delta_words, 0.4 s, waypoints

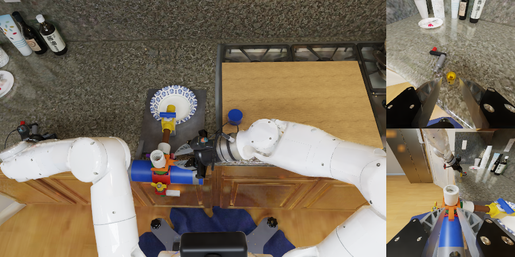R -103 830 359, -86 50 6, 7 -1 100, 23. L -642 966 515, -34 70 63, 88 0 47, 38. Camera 1031, -6 87 49, 100 7 0

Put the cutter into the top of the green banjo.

R right 0 L left 2 down 9 away 7 tipaway 0 open 1
